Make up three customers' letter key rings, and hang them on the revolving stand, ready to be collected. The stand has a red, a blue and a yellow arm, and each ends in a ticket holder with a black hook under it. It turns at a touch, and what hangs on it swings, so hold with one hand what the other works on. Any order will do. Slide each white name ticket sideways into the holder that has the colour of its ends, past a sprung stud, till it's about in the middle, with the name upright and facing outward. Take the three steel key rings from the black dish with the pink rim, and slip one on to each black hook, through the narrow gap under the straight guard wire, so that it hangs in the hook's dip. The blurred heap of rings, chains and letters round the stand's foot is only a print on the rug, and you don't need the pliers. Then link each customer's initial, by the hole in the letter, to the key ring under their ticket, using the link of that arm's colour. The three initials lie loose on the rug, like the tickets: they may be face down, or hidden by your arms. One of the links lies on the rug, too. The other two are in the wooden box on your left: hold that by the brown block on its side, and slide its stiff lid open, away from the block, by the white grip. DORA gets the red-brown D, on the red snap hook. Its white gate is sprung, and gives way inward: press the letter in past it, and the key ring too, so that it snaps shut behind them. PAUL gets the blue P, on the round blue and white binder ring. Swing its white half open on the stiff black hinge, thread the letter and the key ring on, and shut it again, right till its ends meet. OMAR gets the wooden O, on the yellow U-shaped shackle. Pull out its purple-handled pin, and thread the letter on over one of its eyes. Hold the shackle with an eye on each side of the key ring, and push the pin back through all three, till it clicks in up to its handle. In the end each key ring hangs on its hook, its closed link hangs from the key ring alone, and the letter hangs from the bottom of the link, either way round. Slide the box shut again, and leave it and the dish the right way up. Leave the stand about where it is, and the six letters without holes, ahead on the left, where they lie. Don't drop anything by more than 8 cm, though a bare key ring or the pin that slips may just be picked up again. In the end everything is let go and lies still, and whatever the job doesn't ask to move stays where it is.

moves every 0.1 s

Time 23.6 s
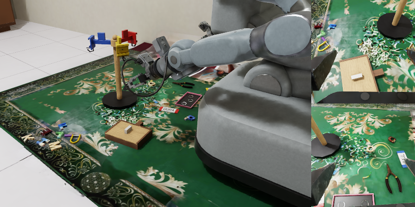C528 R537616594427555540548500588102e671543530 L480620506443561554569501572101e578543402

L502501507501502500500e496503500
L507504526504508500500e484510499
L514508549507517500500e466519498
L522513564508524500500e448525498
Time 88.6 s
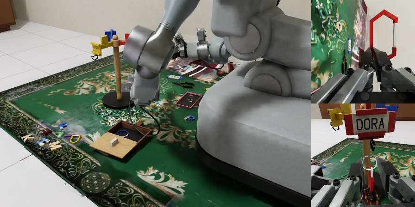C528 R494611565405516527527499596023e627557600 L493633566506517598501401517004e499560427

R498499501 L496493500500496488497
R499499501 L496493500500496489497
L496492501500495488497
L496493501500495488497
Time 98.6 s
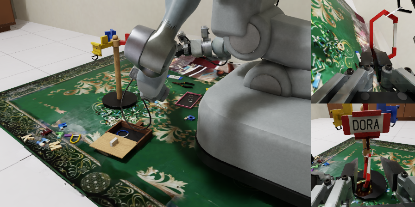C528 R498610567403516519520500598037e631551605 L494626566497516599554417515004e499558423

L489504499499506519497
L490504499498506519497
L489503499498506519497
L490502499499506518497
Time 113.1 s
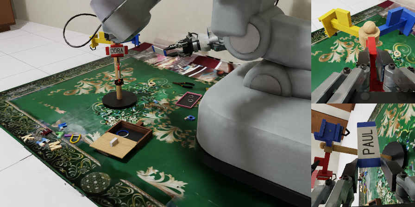C528 R509615589403524507524592530035e648539605 L459593562485548586599500517010e484534411

R482470467485505513490
R482470469486505512490
R482469469485505512490
R483469469485505513490
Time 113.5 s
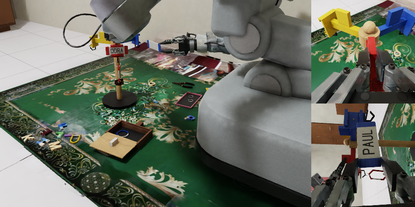C528 R503604576401508509509599508035e647547598 L459593562485548586599500517010e484534411

R485480482491503509490
R487491495496502504490
R490495504e498507493
R490495503e498506493
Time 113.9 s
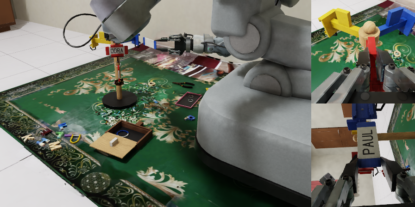C528 R498600572401503510504600501035e646552593 L459593562485548586599500517010e484534411

R492496503499501501490
R492496502
R491496503499502502490
R492496503
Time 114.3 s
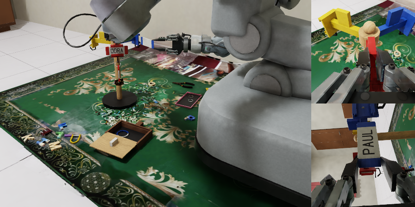C528 R496599571401502511502600499035e645554591 L459593562485548586599500517010e484534411

R496497503
R498498505
R498498504
R498498504
R498498504
R498498504
R498498504
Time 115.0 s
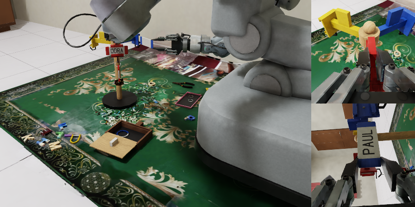C528 R495599571401502512502600499035e644555591 L459593562485548586599500517010e484534411

R499498503
R500499502
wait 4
R500499503
R499500505
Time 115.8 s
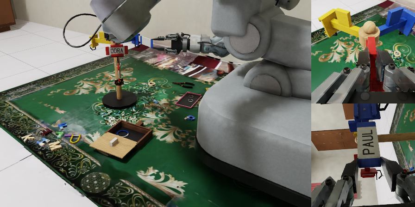C528 R495599573401502512502600499035e644555591 L459593562485548586599500517010e484534411

R499500505500499500490
R499500505
R497500506
R495500506
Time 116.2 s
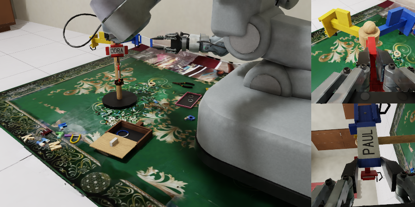C528 R494599575401502511502600500035e644554592 L459593562485548586599500517010e484534411

R496500505
R496501505
R495501505
R495501506
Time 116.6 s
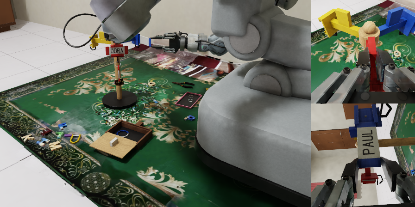C528 R493599577401502511501600500035e643554593 L459593562485548586599500517010e484534411

R497500503
hold
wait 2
R495501506
R490500512
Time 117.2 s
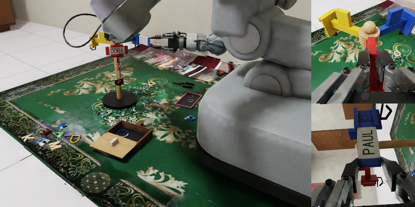C528 R491599578401502511502600499035e642555593 L459593562485548586599500517010e484534411

R487500516
R487500515
R488500514
R490500512
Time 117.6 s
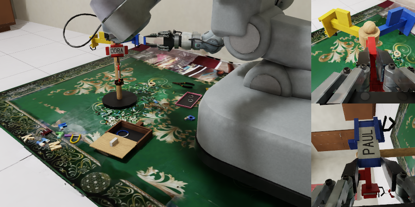C528 R487599584401502511502600499035e639555595 L459593562485548586599500517010e484534411

R492500510
R495500505
R496500504
R495501505
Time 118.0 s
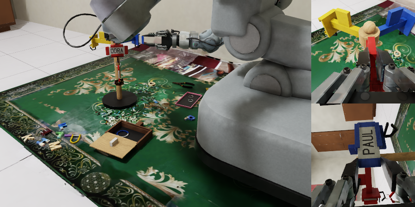C528 R484599586401502511502600500035e638556595 L459593562485548586599500517010e484534411

R494501506
R495500506
R495500505
R496500503
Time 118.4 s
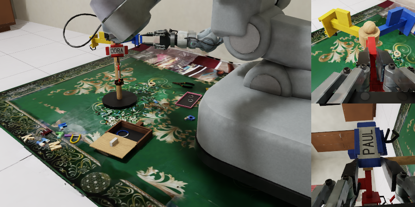C528 R483599589401502512502600500035e636556596 L459593562485548586599500517010e484534411

R498500501
hold
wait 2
R500500500500500500516 L500500500500500500523
R500500500501500500516 L500500500500500500523
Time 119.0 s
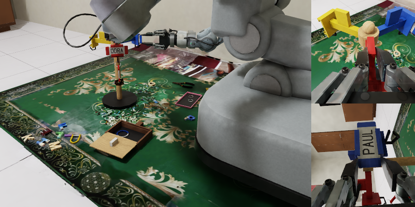C528 R482599589401502512502600500036e636556596 L460593562486548586599500516012e484534411

R500500499500500500514 L499500500500500500519
R500501500500500500505 L496499500500499500506
L496500500
L496499500
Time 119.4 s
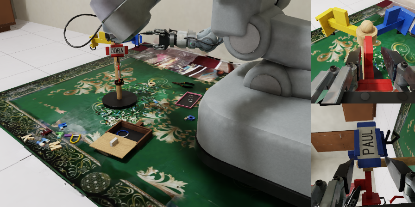C528 R482599589401502512502600500050e636556596 L460593562486549586599500516032e484534411

L496499500
L496499500
R513501501500500500486 L496499500
R526502502501500500486 L496499500
R531512501506497494490 L497499500
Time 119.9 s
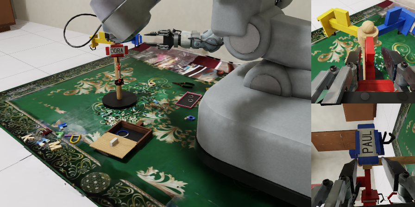C528 R488600589401503511503600502038e640553597 L460593562486549586599500516032e484534411

R527519499510494489500
R525521498512492488500
R524521496512492488500
R524521497512492488500
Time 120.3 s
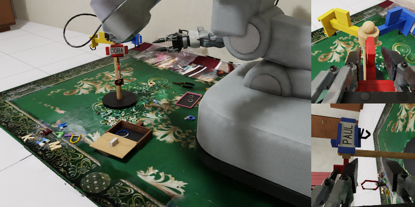C528 R498609589402518502518596520037e645543604 L460593562486549586599500517032e484534411

R524520497512492489500
R525521497512492489500 L495501500500504500500
R525522496512492488500 L491502500500508500500
R524522496512492488500 L485502499499508501500
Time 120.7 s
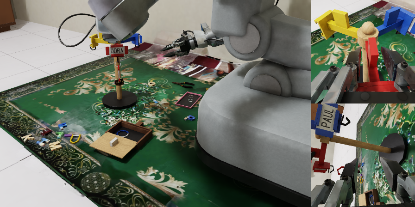C528 R508618588406535496530586540037e647535609 L458593562493548587600499509032e482533412

R524521497512492488500 L485502498499508501500
R524521497511492488500 L486500499500508501500
R524520497511492488500 L485501500500508501500
R524521497512492489500 L486501501500508501500
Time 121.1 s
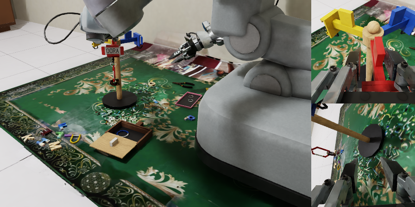C528 R518627587415552493538572558037e648529612 L454593562503548587600500496032e479532415

R524521497512492489500 L486501502500507501500
R524522497512492488500 L486501503500507500500
R523521497512492488500 L486501504499508500500
R523521496512492489500 L485501504499507501500
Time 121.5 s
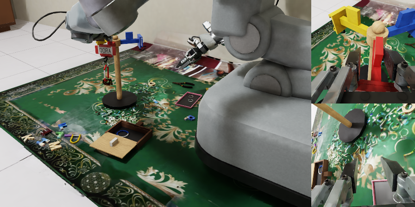C528 R527637586426566494541553574037e648526614 L450593563514549586599500484032e476533420

R523522496512492489500 L485500504500507501500
R523523497512492488500 L491500503500504500500
R521523497511492488500 L494501501
R520522496511493489500
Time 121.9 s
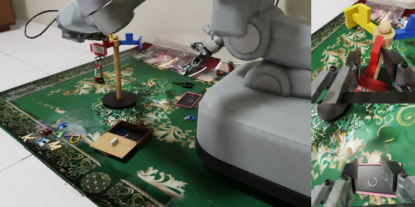C528 R537647586439579499539531587037e647527614 L446593564517549586598500480032e474534424

R520523497512493489500
R512514496507495493500
R509512496505496494500
R512515500507495493500
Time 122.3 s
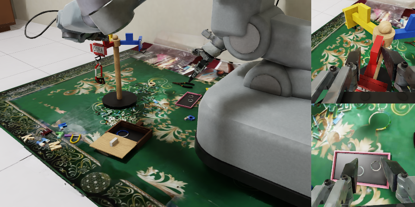C528 R542653585447585504535518592037e645530613 L446593564518549586598500480032e474534424

R512516497507495493500
R508510499504498496500
R505508498503498497500
R507509501504498496500
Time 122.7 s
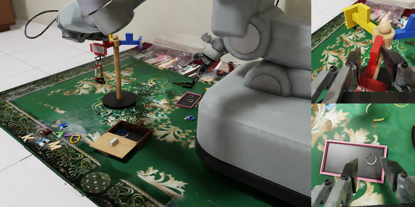C528 R546658584453588508531508595037e643533612 L447593564518549586598500480032e474534424

R506509499504498496500
R505507500503498497500
R505507499503498497500
R506507500503498497500
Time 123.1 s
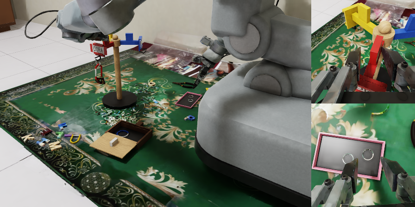C528 R547661584457590511529502596037e642535612 L447593564518549586598500480032e474534424

R505507498503498497500
R504505500502499498500
R502503499
R502501501
